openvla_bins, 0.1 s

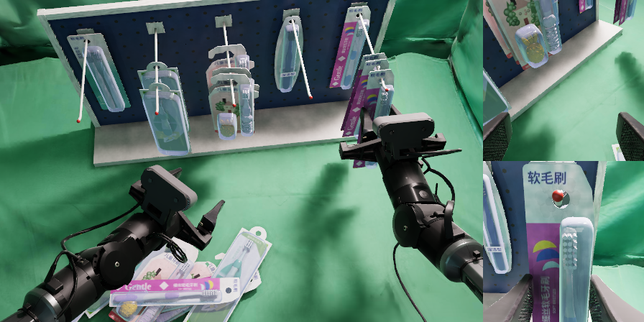R 227 -77 809, -10 -75 66, 99 -11 3, 40. L -73 49 788, 50 -44 74, 79 58 -19, 82. Camera 908, -2 -49 -87

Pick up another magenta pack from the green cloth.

127 123 132 133 127 128 73 118 143 125 116 127 148 206
